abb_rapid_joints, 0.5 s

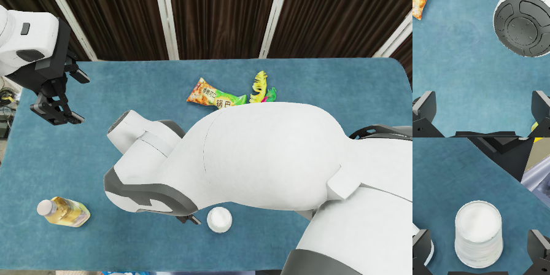R joints 19 21 30 -126 -12 98 140, 243 2 118, -42 -57 -70, -80 60 0, 85. L joints -14 -27 20 -134 -6 108 48, 417 260 376, 2 -25 -97, -100 -6 0, 85. Camera 148 -6 864, 36 2 -93, 2 -100 -2
T_ROB_R: MoveAbsJ [18.5,21.0,30.3,-126.4,-11.9,98.5,139.7], vmax, fine, tool0;
T_ROB_R: g_MoveTo 85.0;
T_ROB_L: MoveAbsJ [-13.6,-26.7,20.0,-134.1,-6.5,108.4,47.9], vmax, fine, tool0;
T_ROB_L: g_MoveTo 84.7;

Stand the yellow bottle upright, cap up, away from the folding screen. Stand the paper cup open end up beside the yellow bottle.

T_ROB_R: MoveAbsJ [18.0,20.2,28.7,-136.6,-13.3,108.4,140.2], vmax, fine, tool0;
T_ROB_R: g_MoveTo 84.7;
T_ROB_L: MoveAbsJ [-13.6,-26.8,20.0,-134.3,-6.5,108.6,47.9], vmax, fine, tool0;
T_ROB_L: g_MoveTo 85.0;
